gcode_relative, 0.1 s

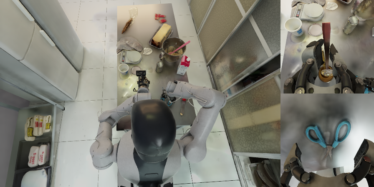R 402 -225 45, 0 0 -100, -46 -89 -1, 121. L 524 -19 254, 89 -8 -46, -6 -100 6, 11. Camera 13 34 1182, 38 -2 -93, -6 -100 -1

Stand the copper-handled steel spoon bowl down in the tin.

T2 G91 G1 X0.7 Y0.1 Z-4.9 A0.0 B0.0 C0.0 S0.0
